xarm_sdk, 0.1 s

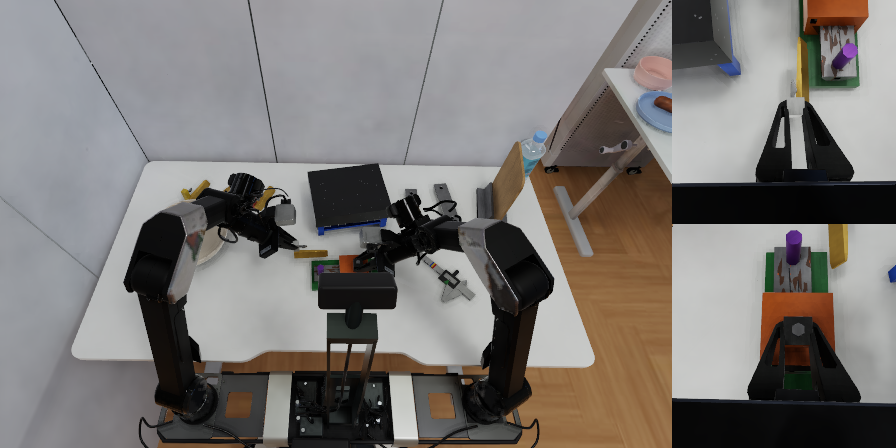R 279 -41 60, -4 77 -64, 100 6 0, 22. L 324 117 79, 4 -70 -71, -100 -6 0, 14. Camera -133 22 853, 56 -1 -83, 0 -100 1
right.set_servo_cartesian([278.7, -41.5, 60.4, -179.8, -50.3, 93.0])
right.set_gripper_position(192)
left.set_servo_cartesian([324.0, 117.5, 78.8, 180.0, -44.7, -86.7])
left.set_gripper_position(122)

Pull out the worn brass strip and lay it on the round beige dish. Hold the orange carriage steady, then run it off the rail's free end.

right.set_servo_cartesian([278.7, -41.4, 60.4, -179.9, -50.3, 93.0])
right.set_gripper_position(0)
left.set_servo_cartesian([323.8, 141.8, 79.1, 180.0, -44.7, -80.2])
left.set_gripper_position(0)
